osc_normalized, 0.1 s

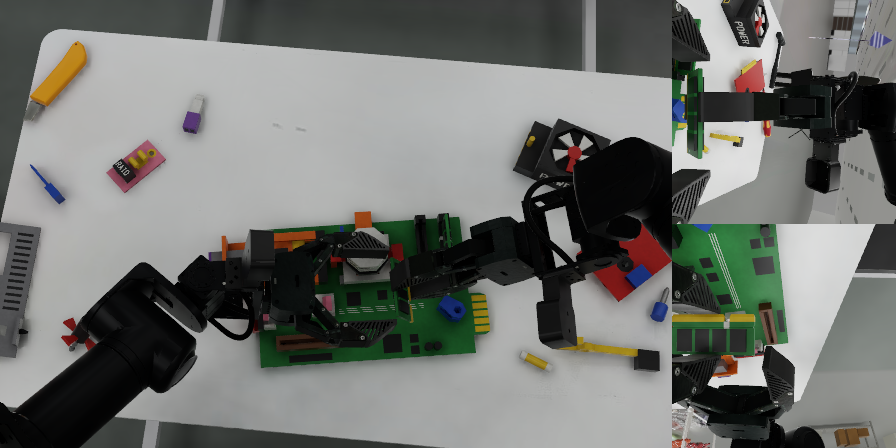R 387 -28 127, -22 79 -58, 2 59 80, 37. L 379 -14 136, 15 -98 -15, -98 -17 14, 92. Camera 128 38 1158, 31 3 -95, 10 -99 0

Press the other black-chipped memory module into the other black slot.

[0.000, 0.000, 0.000, 0.000, 0.000, 0.000, 0.50, 0.004, -0.015, -0.002, 0.000, 0.000, 0.000, -0.79]
